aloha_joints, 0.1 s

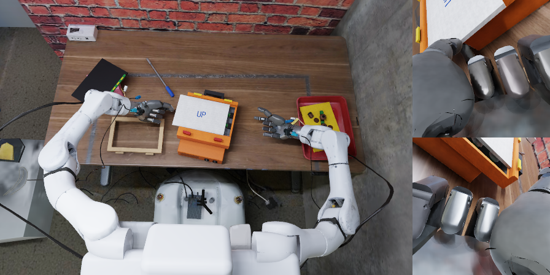R joints -49 -56 -4 -89 85 -66 -1, 529 -248 130, 38 93 0, -1 0 100, 91, tips -33 -105 249, -33 -214 250, -3 -137 150, 18 -140 143, 34 -152 127. L joints -5 54 76 -75 -90 57 -2, 566 121 104, -2 -100 -9, -4 9 -99, 0, tips -38 161 230, -38 166 230, -19 146 142, 0 150 132, 19 159 122. Camera 29 -29 1306, 32 0 -95, 3 -100 1
[-0.095, 0.934, 1.325, -1.304, -1.572, 1.003, -0.037, 0.00, -0.038, 0.161, 0.230, -0.038, 0.166, 0.230, -0.019, 0.146, 0.142, 0.000, 0.150, 0.132, 0.019, 0.159, 0.122, -0.847, -0.976, -0.062, -1.545, 1.488, -1.154, -0.010, 0.97, -0.033, -0.105, 0.249, -0.033, -0.214, 0.250, -0.003, -0.137, 0.150, 0.018, -0.140, 0.143, 0.034, -0.152, 0.127]

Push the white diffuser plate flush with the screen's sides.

[-0.117, 0.940, 1.382, -1.295, -1.599, 0.974, -0.042, 0.02, -0.038, 0.161, 0.230, -0.038, 0.166, 0.230, -0.019, 0.146, 0.142, 0.000, 0.150, 0.132, 0.019, 0.159, 0.122, -0.847, -0.976, -0.062, -1.545, 1.488, -1.154, -0.010, 1.00, -0.033, -0.106, 0.249, -0.033, -0.214, 0.250, -0.003, -0.137, 0.150, 0.018, -0.140, 0.143, 0.034, -0.152, 0.127]
